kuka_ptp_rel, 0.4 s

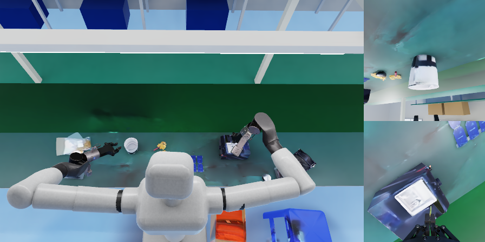R joints 99 81 -102 -100 -1 -39 71, 383 -357 174, 12 21 -97, 52 82 24, 1. L joints -2 114 48 -112 100 18 26, 366 332 162, 58 -58 -57, 70 71 0, 28. Camera -193 -18 1322, 53 -2 -85, -2 -100 2

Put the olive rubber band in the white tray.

R: PTP_REL {A1 0.99, A2 0.52, A3 -1.05, A4 -0.25, A5 -0.02, A6 -0.33, A7 -0.06}
R: GRIP(0.0)
L: GRIP(28.3)
